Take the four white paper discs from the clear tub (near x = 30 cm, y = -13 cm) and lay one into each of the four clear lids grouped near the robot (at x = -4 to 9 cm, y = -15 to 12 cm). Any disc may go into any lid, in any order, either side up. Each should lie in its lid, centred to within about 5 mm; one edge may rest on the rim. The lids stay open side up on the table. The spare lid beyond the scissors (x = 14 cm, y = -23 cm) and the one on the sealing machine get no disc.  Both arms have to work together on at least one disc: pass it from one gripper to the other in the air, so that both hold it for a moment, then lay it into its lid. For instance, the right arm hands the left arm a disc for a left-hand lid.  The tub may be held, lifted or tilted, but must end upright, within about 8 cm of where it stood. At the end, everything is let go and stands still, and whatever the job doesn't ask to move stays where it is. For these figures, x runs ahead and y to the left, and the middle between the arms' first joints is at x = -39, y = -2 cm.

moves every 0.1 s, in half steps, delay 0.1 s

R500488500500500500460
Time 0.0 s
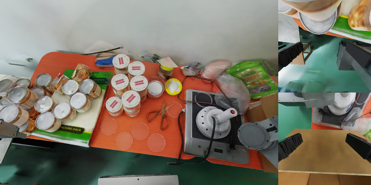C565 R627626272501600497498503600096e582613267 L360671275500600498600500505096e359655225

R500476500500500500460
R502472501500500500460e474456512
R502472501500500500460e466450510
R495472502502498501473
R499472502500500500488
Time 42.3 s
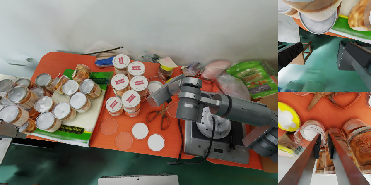C565 R517671326477592531421501439015e608615273 L360671275500600498600500505096e359655225

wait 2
R502498514e497498501
R507498548500496500500e490496502
R517500578e483492503
R525504586498496499500e479490503
R525508575497494501500e478492500
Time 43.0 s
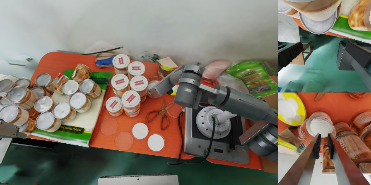C565 R521671341477593529423501436015e606614273 L360671275500600498600500505096e359655225

R516506544e487496500
R507504517e496498500
hold
hold
hold
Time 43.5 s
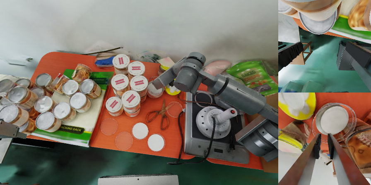C565 R523672346476593529424500435015e603614273 L360671275500600498600500505096e359655225

hold
R500522500e498508495
R504566502e494524486
R506576501e493526483
R504538497e495512493
R501508498
hold
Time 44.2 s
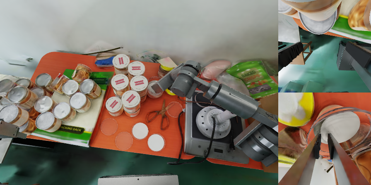C565 R524683347475593529424500435015e603617271 L360671275500600498600500505096e359655225

hold
hold
R500500500500500500495
R500500500500500500495
hold
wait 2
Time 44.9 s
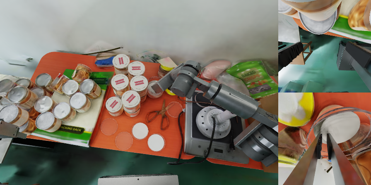C565 R524683347475593529424500435010e603617271 L360671275500600498600500505096e359655225

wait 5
R500500500500500500495
R500500500500500500495
R500500500500500500495
R500500500500500500495
R500500500500500500495
R500500500500500500509
hold
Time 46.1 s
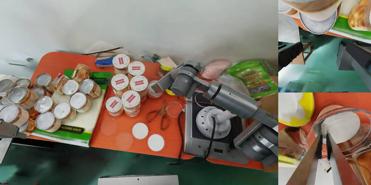C565 R524683347475593529424500435009e603617271 L360671275500600498600500505096e359655225

hold
hold
R498464504e500484509
R496384504e502452528
R498326504e506428538
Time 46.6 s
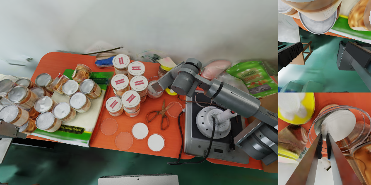C565 R524672347476593528424500435009e603613273 L360671275500600498600500505096e359655225

R502354501e506440529
R501438503e503474513
R499490502
hold
hold
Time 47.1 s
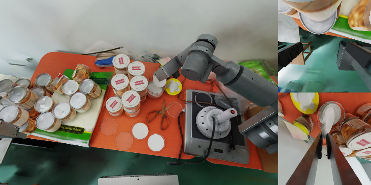C565 R524654347475593529424500435008e604605277 L360671275500600498600500505096e359655225

hold
hold
hold
hold
hold
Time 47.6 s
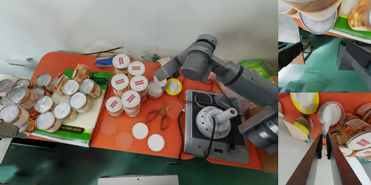C565 R524654347475593529424500435008e604605277 L360671275500600498600500505096e359655225

hold
hold
hold
hold
hold
